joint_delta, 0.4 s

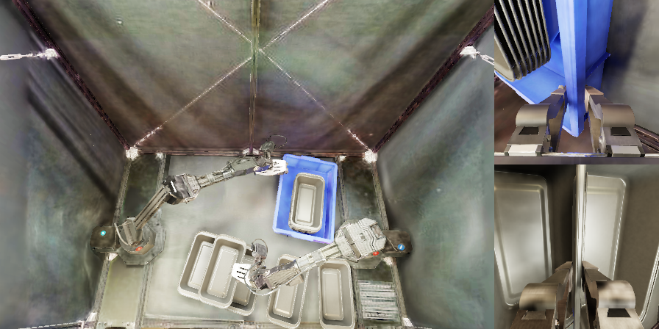R joints 22 21 3 -28 43 142, -139 49 94, 14 50 -85, 19 83 52, 8. L joints 28 44 -29 -10 33 -51, 305 -147 77, 24 -63 -74, 16 77 -61, 16. Camera -237 15 1239, 44 0 -90, 2 -100 1

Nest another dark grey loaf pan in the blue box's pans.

R498486482515529483492 L500500500500500500484
